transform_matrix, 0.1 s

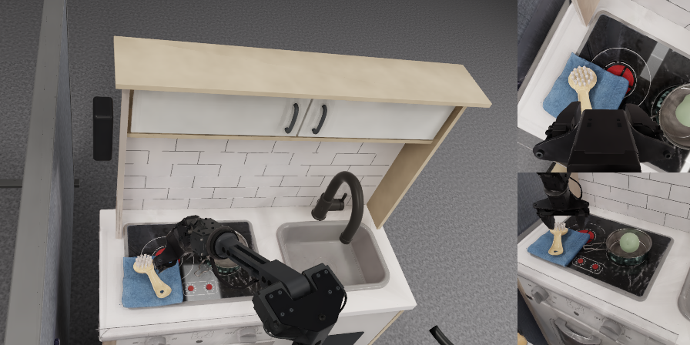R 286 117 80, 26 16 -95, 49 -87 -1, 54. Camera -208 243 886, 63 -30 -72, -18 -96 24
matrix: 0.831 0.492 0.260 0.286 0.465 -0.871 0.162 0.117 0.306 -0.014 -0.952 0.080; gripper: 0.054

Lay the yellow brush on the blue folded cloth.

matrix: 0.896 0.386 0.218 0.313 0.377 -0.922 0.086 0.086 0.234 0.005 -0.972 0.108; gripper: 0.056
